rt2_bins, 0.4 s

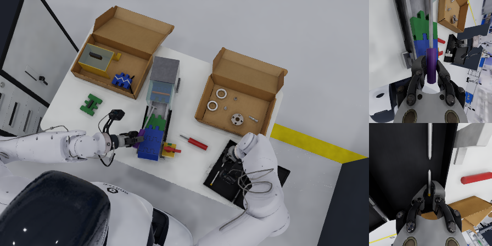R 412 -305 22, -16 26 -95, 19 95 23, 6. L 339 62 153, 50 -59 -63, 5 -71 70, 24. Camera 174 -186 1321, 24 9 -97, 36 -93 1

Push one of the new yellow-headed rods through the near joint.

0 129 129 129 128 128 130 255 128 128 128 128 128 128 239
